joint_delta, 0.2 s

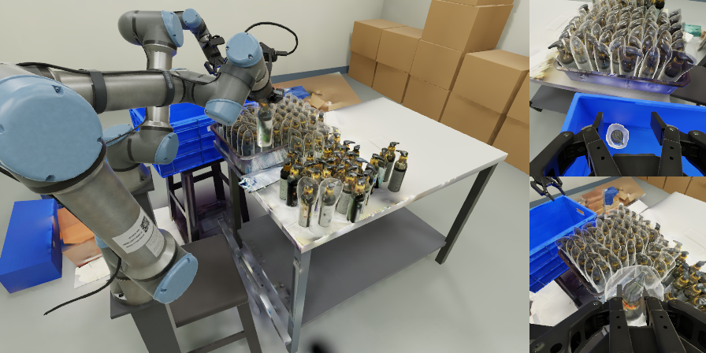R joints -57 -75 -119 -31 107 -17, 468 -17 373, 41 60 -69, 82 -57 0, 23. L joints -29 -124 -63 -117 58 141, 519 632 241, 24 -66 -71, -94 -34 0, 64. Camera 122 -864 761, 30 74 -59, 93 -38 0

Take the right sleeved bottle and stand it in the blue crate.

R563449534512526472477 L478570463456513522500
